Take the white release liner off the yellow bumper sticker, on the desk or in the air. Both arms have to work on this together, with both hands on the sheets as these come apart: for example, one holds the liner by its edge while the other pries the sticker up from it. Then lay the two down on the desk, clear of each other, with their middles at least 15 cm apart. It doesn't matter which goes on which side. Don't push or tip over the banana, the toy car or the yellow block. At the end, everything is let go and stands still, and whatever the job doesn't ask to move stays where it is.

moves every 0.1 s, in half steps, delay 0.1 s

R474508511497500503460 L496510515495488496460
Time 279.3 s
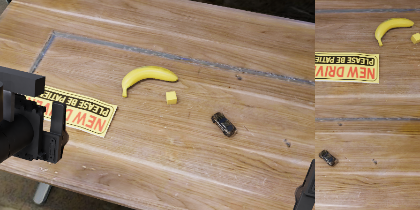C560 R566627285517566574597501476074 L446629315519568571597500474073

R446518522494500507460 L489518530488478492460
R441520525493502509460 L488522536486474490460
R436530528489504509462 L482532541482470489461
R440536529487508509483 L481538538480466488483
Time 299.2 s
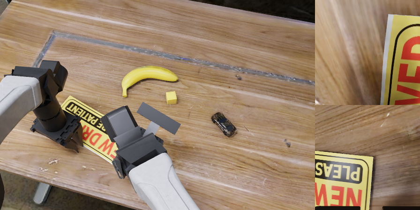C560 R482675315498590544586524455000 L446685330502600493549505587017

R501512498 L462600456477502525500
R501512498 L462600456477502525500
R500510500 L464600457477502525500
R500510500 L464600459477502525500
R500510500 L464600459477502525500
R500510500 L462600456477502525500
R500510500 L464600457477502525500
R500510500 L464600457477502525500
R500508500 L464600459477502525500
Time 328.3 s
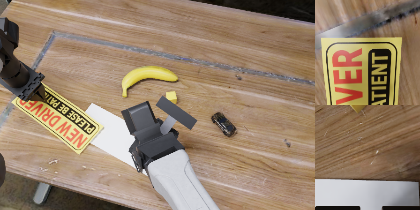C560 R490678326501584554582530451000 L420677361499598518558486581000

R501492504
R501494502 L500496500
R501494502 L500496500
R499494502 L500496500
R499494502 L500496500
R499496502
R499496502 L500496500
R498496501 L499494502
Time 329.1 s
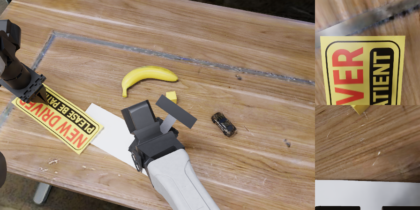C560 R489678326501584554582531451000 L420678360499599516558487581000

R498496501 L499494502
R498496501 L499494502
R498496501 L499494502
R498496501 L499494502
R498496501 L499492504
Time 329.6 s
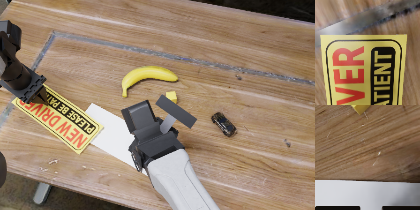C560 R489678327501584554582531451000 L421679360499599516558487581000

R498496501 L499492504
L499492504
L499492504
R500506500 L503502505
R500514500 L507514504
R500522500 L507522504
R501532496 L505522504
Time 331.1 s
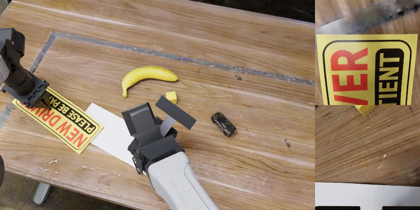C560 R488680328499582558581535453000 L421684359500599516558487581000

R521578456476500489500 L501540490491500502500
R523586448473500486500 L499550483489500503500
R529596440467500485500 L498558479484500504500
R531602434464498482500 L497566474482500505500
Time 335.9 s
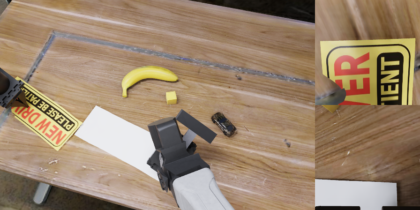C560 R499684321496583556581535454000 L404684362498597523559482579000

R582588413457506469500 L450568478486496515500
R582588413457506469500 L452568478486496515500
R581588412457506469500 L452568478486496515500
R581588412457506469500 L452568478486496515500
R581588412457506469500 L452568478486496515500
R581588412457506469500 L452568478486496515500
R581588412459506470500 L452568478486496515500
R581588412459506470500 L452568478486496515500
R581588412457506469500 L452568478486496515500
R580588414457506469500 L452568478486496515500
R580588414457506469500 L452568478486496515500
R580588414457506469500 L452568478486496515500
R580588414457506469500 L452568478486496515500
R580588414457506469500 L452568478486496515500
R500500500500500500500 L500500500500500500500
hold
R505504495 L498500499
R505506495
R512528479489500495500 L487524486491500502500
R519550462480500490500 L479546471483500501500
R519550462480500490500 L460548472484498504500
R519548462480500490500 L444548472484498504500
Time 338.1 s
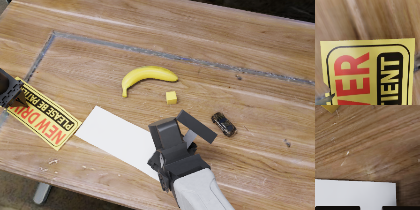C560 R499683321496582557581535454000 L404684362498597523559482579000

R519548462480500490500 L429548472484498506500
R519548462480500490500 L423548472483498508500
R519548462480500490500 L428550469483498508500
R518548464480500490500 L438550468483498508500
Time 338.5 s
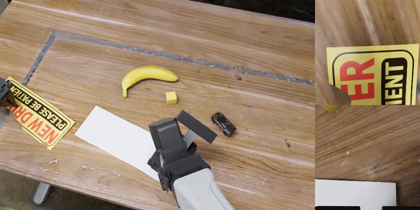C560 R499683321496582557581535454000 L395684362497597524557482580000

R518546464480500490500 L451550468481500507500
R517546463482500491500 L464550471481500507500
R516544465482500491500 L467552470481500507500
R516544465482500491500 L469552470482500505500
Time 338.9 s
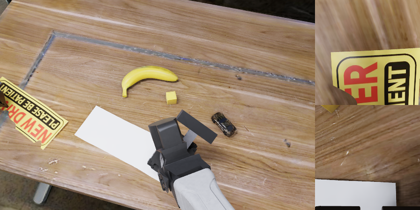C560 R499684321496583556581535454000 L390684361495597524557483580000

R516544465482500491500 L465552469482500505500
R516544465481500493500 L461552470482500505500
R516544465481500493500 L461552468482498505500
R516544465482500491500 L463552469482498505500
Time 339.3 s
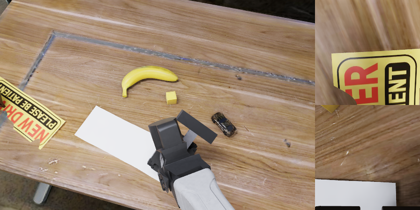C560 R499684321496583556581535454000 L387684362495597524558483580000

R516544465482500491500 L472554467480498505500
R516544465481500493500 L478554469481498503500
R516544465482500491500 L482554468481500503500
R516544465482500491500 L484552468481500503500
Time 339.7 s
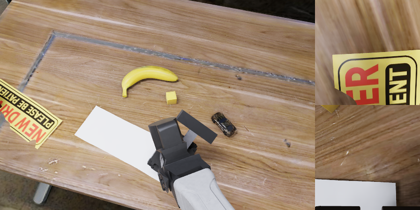C560 R499684321496583556581535454000 L385684362494597524558484580000

R516544465482500491500 L484552468481500503500
R516544465481500493500 L484552468481498503500
R516544465481500493500 L484552468482500503500
R516544465482500491500 L484552468482500503500
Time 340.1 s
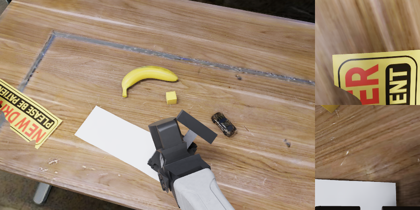C560 R499684321496583556581535454000 L385684362494597524558484580000

R516544465482500491500 L484552468482500503500
R516544465481500493500 L484552468482500503500
R514522473485500494500 L489526474489500503500
R510500480489500495500 L491502481497500503500
R508478488495500496500 L496478486503500503500
R503458497498500499500 L497452495511500505500
R501438502 L496436505515500504500
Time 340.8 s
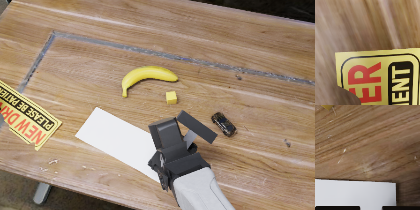C560 R500684320497584554582533453000 L385684359494597522557485581000

R500418506 L501414511519500505500
R496408515510502503500 L507404504519500505500
R492396529517502507500 L510398501521502506500
R488402536523502508500 L509414505519502505500
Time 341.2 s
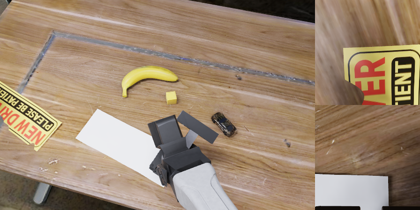C560 R501682316500589546583525451000 L385680356492597523557485581000

R487408538524502509500 L506432514517502505500
R487416540526502509500 L505452518514502502500
R486420542526502509500 L506464514510502501500
R485420546528502510500 L507464512510502501500
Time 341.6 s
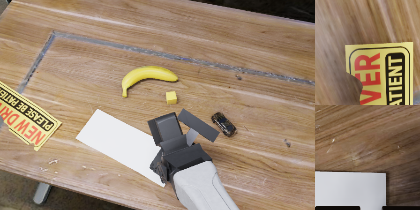C560 R502680315501590544584524450000 L385675356491596527557483580000

R485420546528502512500 L507464512510502501500
R486426544526502509500 L507464512510502501500
R487444538523502508500 L507466510508502500500
R493472525513502506500 L506470510508500500500
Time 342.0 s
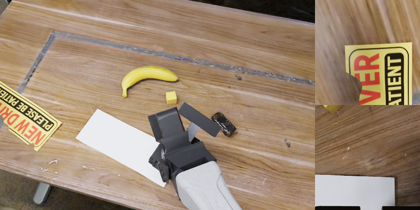C560 R500672318498586552583530453000 L385674356490596528557483580000

R498502508 L502478507
R503518497 L503490505
R504520495
R504520495 L502506501
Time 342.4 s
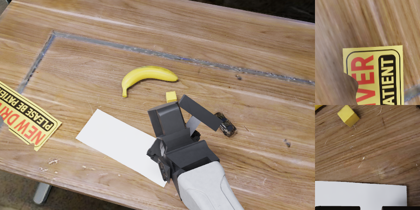C560 R499668321496582557582535455000 L384670357489594531558481579000

R504520495 L502508501
R504518495 L502508501
R504518495 L502508501
R502518494 L500508500
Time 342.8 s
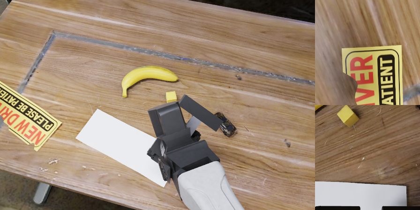C560 R499668321497582557582535454000 L384670357490594531558480579000

R502516494 L501508498
R502512494 L501508498
R501508496 L501508498
R501504496 L501508498
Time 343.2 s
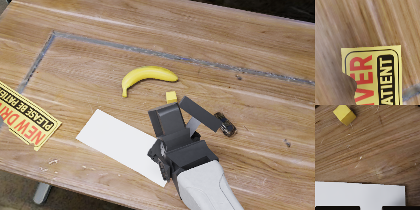C560 R500670321497583556582534453000 L384670358490594532557480579000

R501504496 L501508498
R501504496 L501508498
R501504496 L501508498
R501504496 L501508498
R510478472498500499540 L509482474498502499540
R520454450498500499540 L516458449498500499540
R528428429500500500540 L525432426498500499540
R531390428508500502540 L525398426505502504540
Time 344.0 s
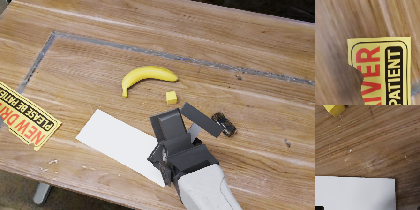C560 R502672315499586551582530452038 L387671352492596527557483580038

R529372433513500504527 L523382432511502505527
R530378431512500503517 L525390426509502505516
R522420450508500502500 L517432447
R515458469 L510470463
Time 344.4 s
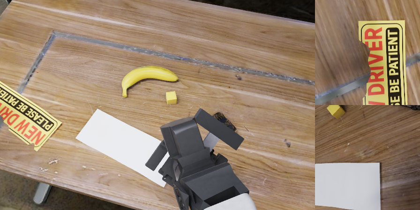C560 R506656305497584555582533453074 L390655342490594532557480579074

R509484484 L505496481
R505492489 L505508483494502498500
R504486493 L504504485
R503482497 L504504485
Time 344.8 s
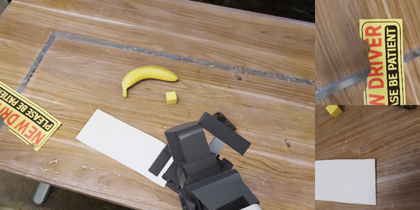C560 R507655303498584554582532452074 L391653340490594532557479579074

R502482499 L503498490
R502482501 L502492494
R500484500 L501490496
R500488500 L501492496
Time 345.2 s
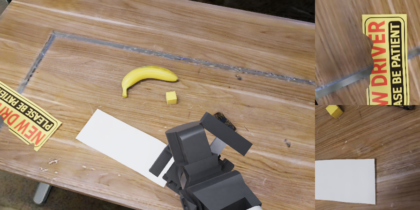C560 R507653302498584554582533453074 L391654339490595530558481579074

R500496500 L500490500
L500492500
L500494500
hold
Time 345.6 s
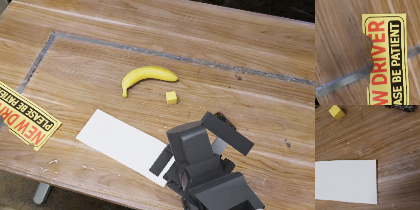C560 R507652302497583555582534453074 L392653339490595531558480579074

hold
hold
hold
hold
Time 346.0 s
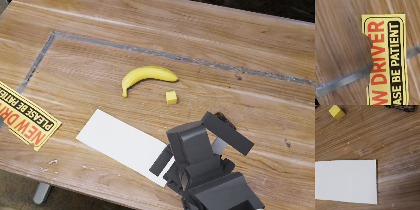C560 R507652302497583555582534453074 L392653339490595531558480579074

hold
hold
hold
hold
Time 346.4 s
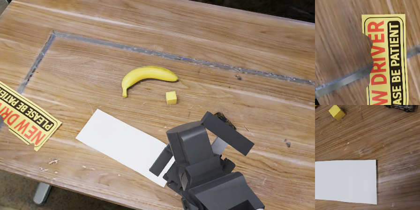C560 R507652302497583555582534453074 L392653339490595531558480579074

hold
hold
hold
hold
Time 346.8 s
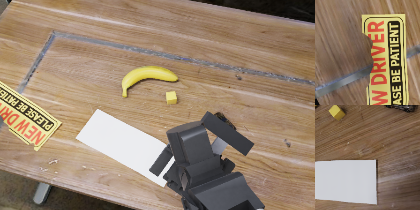C560 R507652302497583555582534453074 L392653339490595531558480579074

done
